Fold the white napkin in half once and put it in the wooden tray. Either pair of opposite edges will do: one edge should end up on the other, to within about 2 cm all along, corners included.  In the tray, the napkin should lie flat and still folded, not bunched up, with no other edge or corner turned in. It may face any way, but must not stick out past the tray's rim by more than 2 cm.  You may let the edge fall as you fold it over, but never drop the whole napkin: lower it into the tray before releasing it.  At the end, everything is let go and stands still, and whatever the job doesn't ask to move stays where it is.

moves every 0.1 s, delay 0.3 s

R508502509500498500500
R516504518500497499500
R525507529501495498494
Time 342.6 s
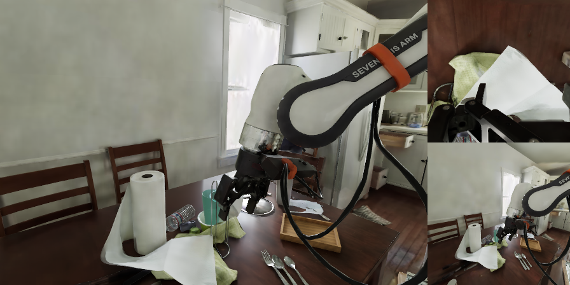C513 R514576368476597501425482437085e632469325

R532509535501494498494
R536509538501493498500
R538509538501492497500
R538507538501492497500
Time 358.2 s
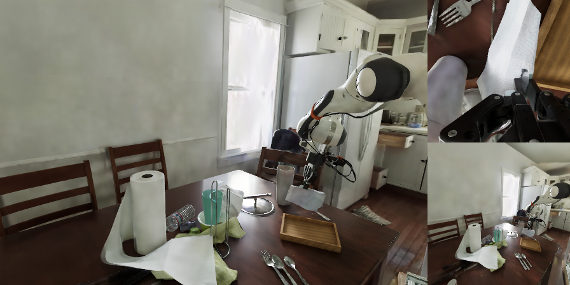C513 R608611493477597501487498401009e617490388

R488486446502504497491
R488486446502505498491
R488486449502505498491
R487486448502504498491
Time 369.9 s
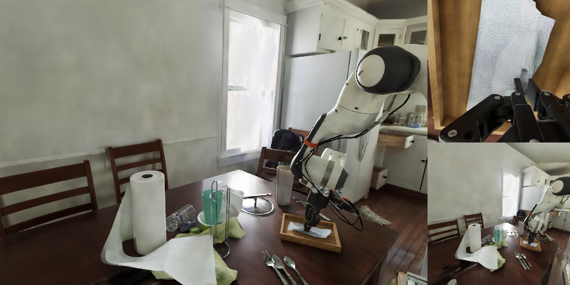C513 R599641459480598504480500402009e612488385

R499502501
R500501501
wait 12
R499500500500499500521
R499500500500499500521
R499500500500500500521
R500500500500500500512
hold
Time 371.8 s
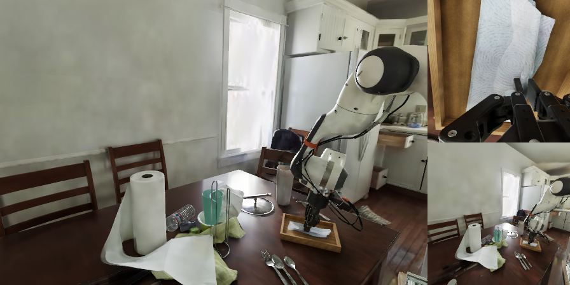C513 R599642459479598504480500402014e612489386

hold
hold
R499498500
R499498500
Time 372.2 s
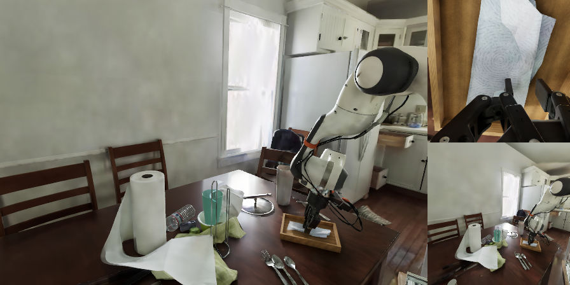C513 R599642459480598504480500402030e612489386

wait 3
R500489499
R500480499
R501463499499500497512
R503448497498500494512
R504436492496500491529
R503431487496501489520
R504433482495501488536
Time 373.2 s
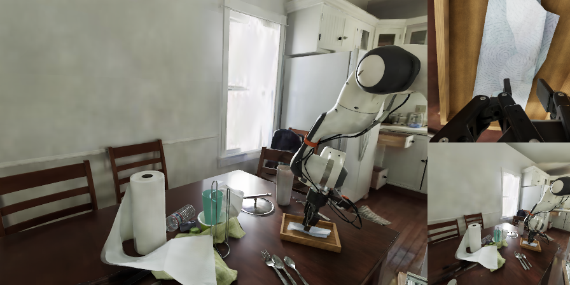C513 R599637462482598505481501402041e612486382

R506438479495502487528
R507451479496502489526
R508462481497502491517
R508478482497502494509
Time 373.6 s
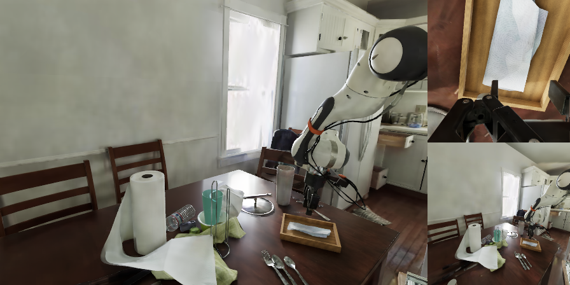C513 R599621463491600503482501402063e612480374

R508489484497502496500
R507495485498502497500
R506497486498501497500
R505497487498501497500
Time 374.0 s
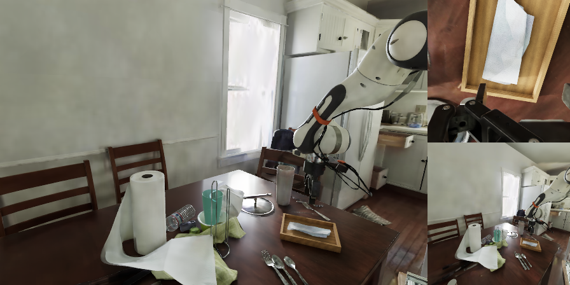C513 R600610462497600502482501402084e615476366

R505496488498501497500
R505496488498501497500
R505496488498501497500
R505496488498501497500
R504496488498502498500
R503496490
R502496492
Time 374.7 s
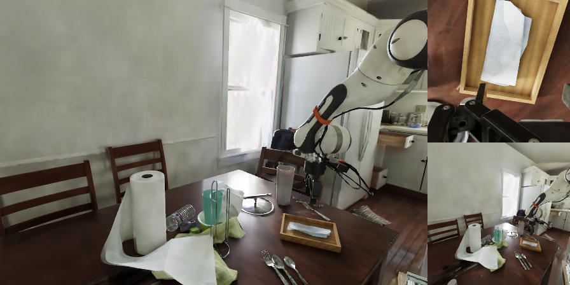C513 R600610461499600500481500402084e615476366

R502496494
R502497495
R501497495
R501498495
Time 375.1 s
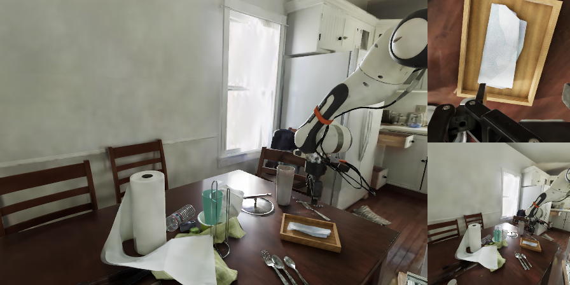C513 R601610459499600500480499402084e615475365

R501498495
R501498496
R501497496
R501497496
R501497496
R501497496
R502497496
R501498496
R501498497
R501499498
hold
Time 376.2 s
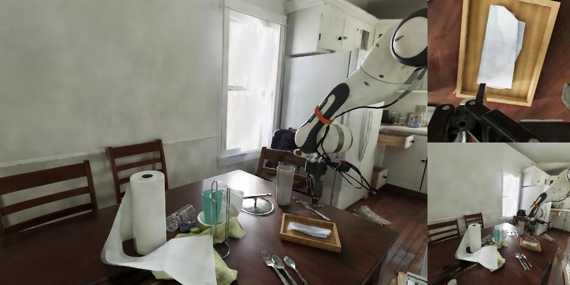C513 R601610459500600499480499402084e615475365

hold
hold
hold
hold
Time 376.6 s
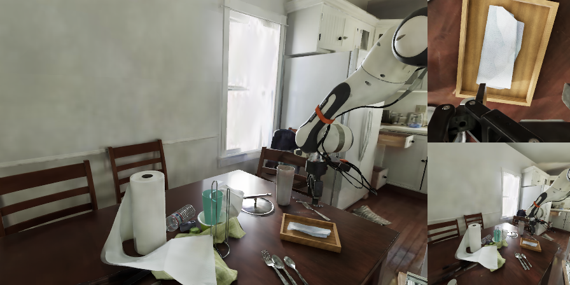C513 R601609458500600499480499402084e616475364

hold
hold
hold
hold
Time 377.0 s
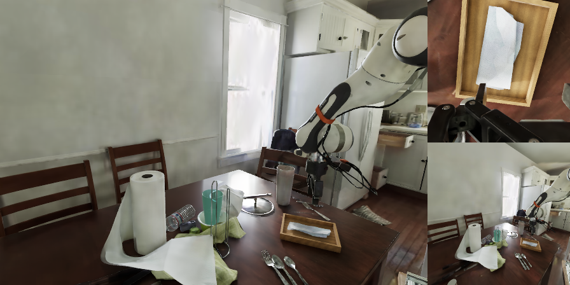C513 R601609458500600499480499402084e616475364

hold
hold
hold
hold
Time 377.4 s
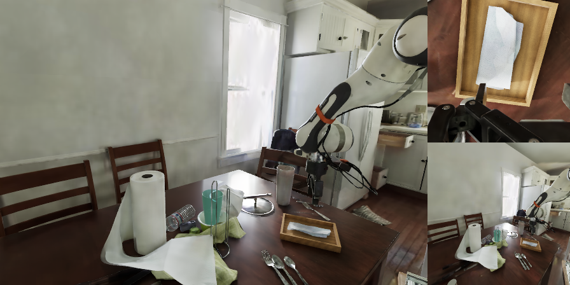C513 R601609458500600499480499402084e616475364

done
